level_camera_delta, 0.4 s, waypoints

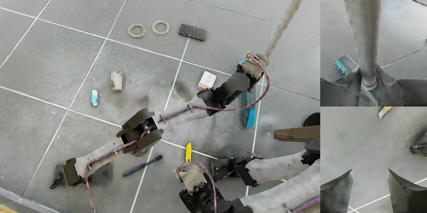R 145 620 -112, -15 97 20, 82 0 58, 52. L 372 543 323, 77 -5 64, 63 -18 -76, 20. Camera 737, 2 95 32, 100 -2 0

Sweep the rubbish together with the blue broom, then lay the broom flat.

R500499500500501501501 L469503495501500523480
